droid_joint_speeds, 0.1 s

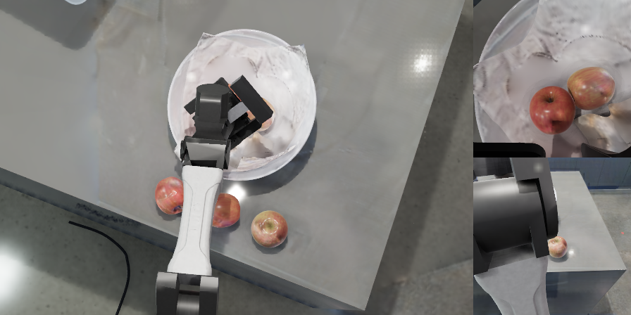R joints 15 117 102 -35 8 45, 507 144 135, 66 4 -75, -40 -83 -39, 73. Camera 169 -31 1301, 23 8 -97, 35 -94 0

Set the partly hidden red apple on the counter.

[0.00, 0.00, 0.00, 0.00, 0.00, 0.00, 0.00]
